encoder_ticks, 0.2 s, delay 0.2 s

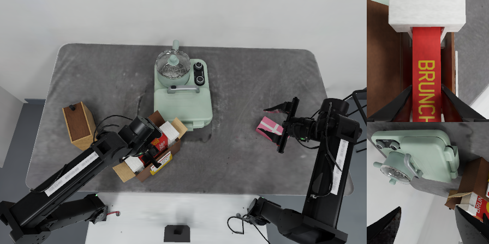R joints -24 76 84 -79 -54 84, 289 -271 300, 46 64 -62, -89 28 -36, 58. L joints -44 75 71 -63 1 4, 216 102 197, 26 -27 -92, -73 -68 -1, 26. Camera 4 11 941, 39 -3 -92, 2 -100 4
1771,2913,3003,1154,1431,3001,58,1545,2899,2861,1328,2059,2091,26

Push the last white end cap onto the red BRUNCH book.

1771,2913,3003,1154,1431,3001,57,1553,2891,2709,1487,2071,2097,0
